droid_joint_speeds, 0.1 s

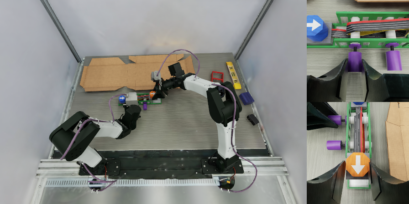R joints 26 122 87 -17 -54 -44, 389 30 78, -4 89 -46, 100 3 -3, 38. L joints -42 91 25 34 -38 -20, 323 148 37, 91 2 -42, 2 -100 0, 22. Camera -112 24 853, 50 1 -87, -1 -100 -2

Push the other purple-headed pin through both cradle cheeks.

[0.11, -0.06, -0.16, 0.08, 0.40, -0.20, 1.00, -0.01, 0.01, 0.00, 0.00, -0.01, 0.00, 1.00]
